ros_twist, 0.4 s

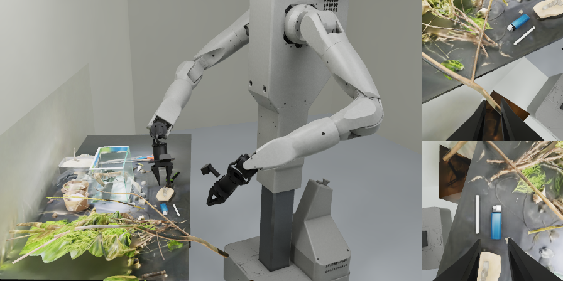R 607 88 116, 6 46 -89, 99 -12 0, 34. L 519 347 135, 41 -49 -77, -75 -66 1, 19. Base. Camera 1109 1642 887, -39 -85 -34, -91 42 0

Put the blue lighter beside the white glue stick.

finished: true
